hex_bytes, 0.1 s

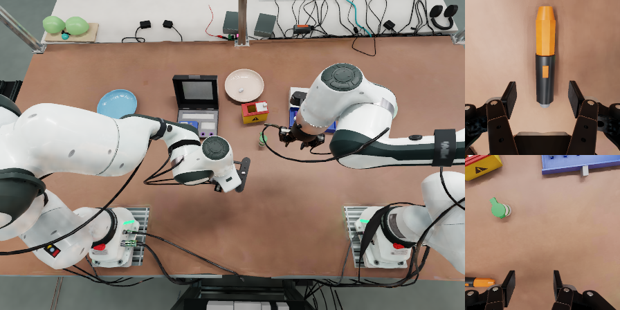R 196 691 272, 0 100 1, 97 1 -23, 50. L -58 865 193, 0 100 -1, -25 -1 -97, 63. Camera 940, -3 95 32, 100 3 0

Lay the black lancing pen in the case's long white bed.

8008008008008008006D88037FC8038008008004BD
